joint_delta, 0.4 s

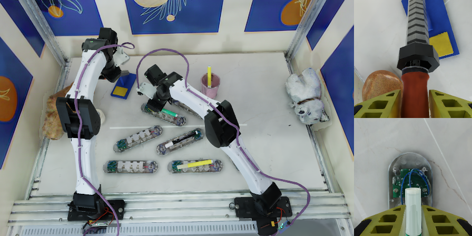R joints 41 149 137 -55 -8 -20, 430 105 44, 19 37 -91, 89 -45 0, 14. L joints -7 130 131 -72 -12 36, 514 282 160, 33 18 -92, -58 -73 -35, 25. Camera -164 -6 956, 50 1 -86, -2 -100 -2

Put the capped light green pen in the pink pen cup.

R501487496498499501486 L498504504500500500520
